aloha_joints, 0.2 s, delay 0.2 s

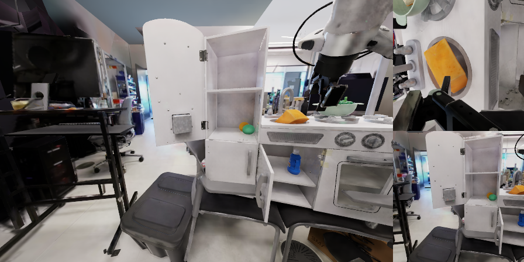R joints -23 10 11 -130 -76 156 5, 605 -156 360, 43 -46 -78, -60 50 -62, 84. Camera 313 370 380, 92 -30 -24, -31 -95 -3
[-0.409, 0.180, 0.193, -2.266, -1.334, 2.720, 0.090, 0.95]

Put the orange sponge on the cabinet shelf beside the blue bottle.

[-0.474, 0.354, 0.233, -2.050, -1.154, 2.730, -0.484, 0.95]
